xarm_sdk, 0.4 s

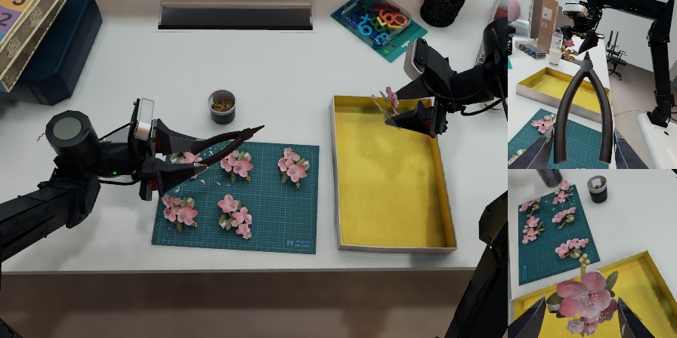R 427 -256 185, 11 74 -66, 92 -32 -20, 59. L 336 69 190, 7 -100 -1, -95 -7 31, 49. Camera -3 -5 851, 43 -2 -90, -1 -100 2
right.set_servo_cartesian([427.5, -255.6, 184.8, -162.9, -46.2, 58.2])
right.set_gripper_position(569)
left.set_servo_cartesian([336.3, 69.1, 189.6, 91.2, -71.7, 3.1])
left.set_gripper_position(472)

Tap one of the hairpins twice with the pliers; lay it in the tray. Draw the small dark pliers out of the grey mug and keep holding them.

right.set_servo_cartesian([447.9, -300.0, 164.3, -168.0, -39.8, 57.8])
right.set_gripper_position(449)
left.set_servo_cartesian([334.1, 76.2, 189.6, 91.1, -71.9, 2.3])
left.set_gripper_position(286)
